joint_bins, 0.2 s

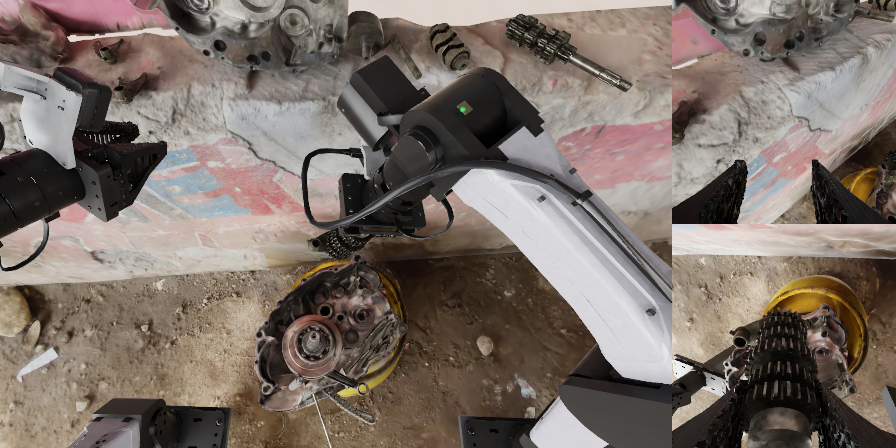R joints 41 109 120 -87 -12 35, 273 -13 257, 4 33 -94, 13 -94 -32, 43. L joints 1 63 81 -48 25 19, 310 233 390, 79 -42 -44, -50 -86 -9, 43. Camera 57 3 705, 44 3 -90, 3 -100 -2

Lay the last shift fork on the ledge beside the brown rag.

128 128 128 128 128 128 0 126 125 111 132 146 146 120
